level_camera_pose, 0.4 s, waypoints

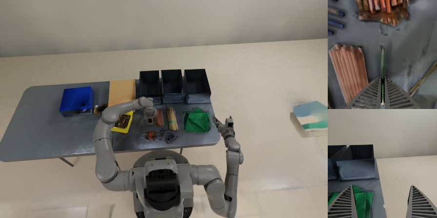R 422 1133 692, 7 40 91, 100 0 -7, 118. L -119 1301 786, -2 96 27, -100 -1 -4, 4. Camera 1325, -1 83 56, 100 1 0
R606783423507540591600500493118 L470825447498596527400499496004

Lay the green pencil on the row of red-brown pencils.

R606783423507540591600500493120 L471818447499596527400500496000
